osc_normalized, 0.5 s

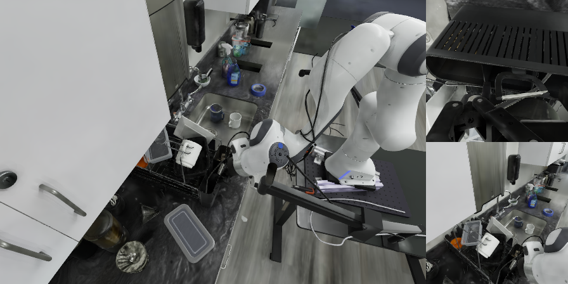R 556 228 333, 50 -25 -83, 16 97 -20, 78. Camera 479 675 1067, 15 -62 -77, -97 -24 0

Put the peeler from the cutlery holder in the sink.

[-0.001, 0.002, 0.001, 0.000, 0.000, 0.000, -0.77]
